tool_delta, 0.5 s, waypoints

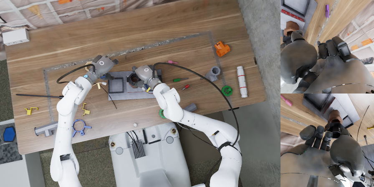R -22 1211 279, -25 97 -3, 4 -2 -100, 44, tips -53 -132 240, -52 -191 240, -11 -127 172, 11 -127 167, 23 -134 139. L -140 1180 314, 2 99 12, 21 -12 97, 62, tips -80 129 220, -80 205 221, -32 148 127, -13 151 125, 2 166 111. Camera 1384, 0 99 16, 100 0 0

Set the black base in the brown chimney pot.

R502500509500500500456i500500500 L500500500500500500502t500501500i500500500
